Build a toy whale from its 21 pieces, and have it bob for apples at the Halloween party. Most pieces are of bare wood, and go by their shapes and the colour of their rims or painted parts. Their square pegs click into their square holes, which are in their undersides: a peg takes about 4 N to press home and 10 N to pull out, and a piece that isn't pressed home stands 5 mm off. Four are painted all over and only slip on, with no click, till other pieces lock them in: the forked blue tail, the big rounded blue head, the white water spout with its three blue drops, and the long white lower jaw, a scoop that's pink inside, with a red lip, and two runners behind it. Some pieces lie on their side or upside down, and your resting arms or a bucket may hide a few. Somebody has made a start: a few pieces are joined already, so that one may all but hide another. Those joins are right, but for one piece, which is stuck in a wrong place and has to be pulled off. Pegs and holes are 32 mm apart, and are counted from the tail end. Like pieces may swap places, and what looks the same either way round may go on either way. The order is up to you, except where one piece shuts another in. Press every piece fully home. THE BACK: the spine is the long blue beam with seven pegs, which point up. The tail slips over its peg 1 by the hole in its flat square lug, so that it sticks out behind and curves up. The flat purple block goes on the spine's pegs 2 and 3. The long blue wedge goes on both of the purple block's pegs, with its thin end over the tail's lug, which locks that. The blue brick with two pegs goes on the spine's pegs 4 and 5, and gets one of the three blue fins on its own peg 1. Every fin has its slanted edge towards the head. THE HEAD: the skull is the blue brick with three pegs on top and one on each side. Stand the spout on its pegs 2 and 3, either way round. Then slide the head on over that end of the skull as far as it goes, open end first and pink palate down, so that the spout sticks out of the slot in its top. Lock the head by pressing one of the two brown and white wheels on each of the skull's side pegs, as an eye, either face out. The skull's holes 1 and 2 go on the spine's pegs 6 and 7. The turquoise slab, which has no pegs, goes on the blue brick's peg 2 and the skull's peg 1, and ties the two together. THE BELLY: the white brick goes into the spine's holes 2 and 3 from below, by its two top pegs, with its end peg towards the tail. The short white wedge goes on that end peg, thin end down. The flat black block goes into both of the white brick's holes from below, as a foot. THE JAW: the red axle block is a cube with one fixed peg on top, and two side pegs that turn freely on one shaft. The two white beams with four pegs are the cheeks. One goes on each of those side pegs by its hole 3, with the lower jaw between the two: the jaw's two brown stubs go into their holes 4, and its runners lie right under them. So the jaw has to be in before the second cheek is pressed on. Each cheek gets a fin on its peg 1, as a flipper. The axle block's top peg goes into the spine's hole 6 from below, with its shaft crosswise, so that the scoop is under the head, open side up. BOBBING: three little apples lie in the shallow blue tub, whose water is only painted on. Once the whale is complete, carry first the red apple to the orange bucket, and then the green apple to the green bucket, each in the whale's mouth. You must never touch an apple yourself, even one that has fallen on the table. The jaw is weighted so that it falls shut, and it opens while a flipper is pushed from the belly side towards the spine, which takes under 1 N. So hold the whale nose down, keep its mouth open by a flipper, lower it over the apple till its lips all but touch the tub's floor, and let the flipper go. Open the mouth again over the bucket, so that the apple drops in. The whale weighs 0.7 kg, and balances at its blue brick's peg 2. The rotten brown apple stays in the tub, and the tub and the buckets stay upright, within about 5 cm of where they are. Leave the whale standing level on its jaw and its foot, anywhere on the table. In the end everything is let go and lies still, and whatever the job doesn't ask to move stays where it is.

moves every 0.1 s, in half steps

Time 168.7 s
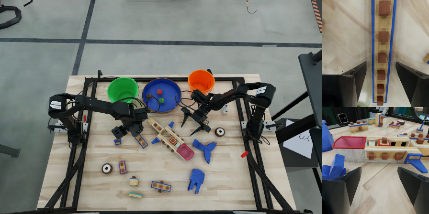C564 R523746331437541434426495568062 L452752338501600502424502435048

L501514502
L498516501
L500510500
L499504498501500502467
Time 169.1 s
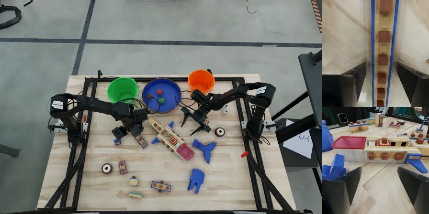C564 R523746331437541434426495568062 L452754338501600502424502435043

L500502500501500502467
L500500500500500500478
L500500500500500500485
L500502500500500500485
L500500500500500500485
L500470500
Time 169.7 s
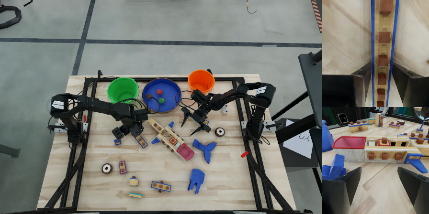C564 R523746331437541434426495568062 L452754338501600502424502435031

L500440500
L500422500
L497424499
L502454499
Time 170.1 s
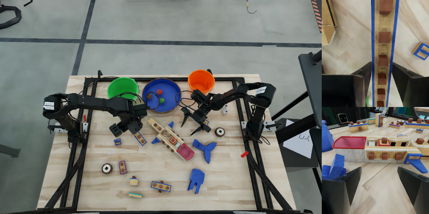C564 R523746331437541434426495568062 L452740338500600502424502435031

L500486500
hold
hold
hold
L504498500
